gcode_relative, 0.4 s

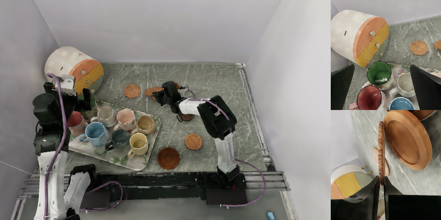R 465 15 63, 76 33 -56, -51 -23 -83, 6. L 283 320 332, 99 -5 -15, -8 -98 -16, 92. Camera -177 5 958, 51 -4 -86, -2 -100 4

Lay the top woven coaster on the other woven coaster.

T1 G91 G1 X-0.5 Y-0.6 Z-1.6 A0.1 B-0.2 C0.0 S0.0
